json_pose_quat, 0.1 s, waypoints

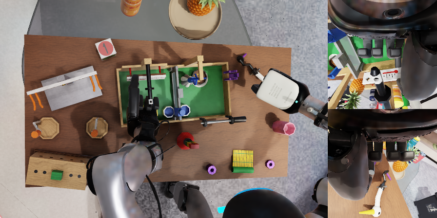R 343 -250 245, 29 -14 -95, -41 -91 0, 13, tips -30 -83 201, -27 -111 212, -11 -72 124, 12 -75 124, 33 -86 130. L 360 132 254, 97 10 -20, -20 1 -98, 27, tips 3 80 199, 4 125 207, 10 76 122, 32 81 120, 54 87 122. Camera 314 189 1016, -4 -18 -98, 3 -98 18
{"right": {"position": [0.343, -0.250, 0.245], "rotation": [0.036, 0.965, -0.208, 0.159], "gripper": 0.013, "thumb": [-0.030, -0.083, 0.201], "index": [-0.027, -0.111, 0.212], "middle": [-0.011, -0.072, 0.124], "ring": [0.012, -0.075, 0.124], "little": [0.033, -0.086, 0.130]}, "left": {"position": [0.360, 0.132, 0.254], "rotation": [0.475, -0.566, 0.530, -0.417], "gripper": 0.027, "thumb": [0.003, 0.080, 0.199], "index": [0.004, 0.125, 0.207], "middle": [0.010, 0.076, 0.122], "ring": [0.032, 0.081, 0.120], "little": [0.054, 0.087, 0.122]}}

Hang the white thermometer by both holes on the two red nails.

{"right": {"position": [0.344, -0.249, 0.245], "rotation": [0.032, 0.965, -0.206, 0.158], "gripper": 0.000, "thumb": [-0.030, -0.081, 0.202], "index": [-0.027, -0.111, 0.211]}, "left": {"position": [0.361, 0.133, 0.254], "rotation": [0.475, -0.567, 0.529, -0.416], "gripper": 0.000, "thumb": [0.003, 0.079, 0.199]}}
